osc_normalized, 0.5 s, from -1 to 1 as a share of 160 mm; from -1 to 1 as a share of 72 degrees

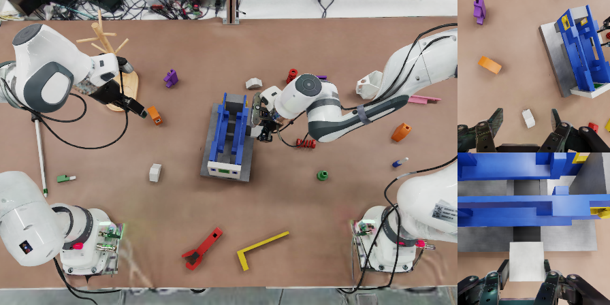R 348 -103 78, 4 27 -96, 99 -14 1, 48. L 333 316 271, 0 -35 -94, -47 -83 31, 70. Camera -86 22 1039, 34 0 -94, -1 -100 0

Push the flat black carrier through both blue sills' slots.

[0.009, 0.074, 0.000, 0.000, 0.000, 0.000, 0.80, 0.000, 0.000, 0.000, 0.000, 0.000, 0.000, -0.64]
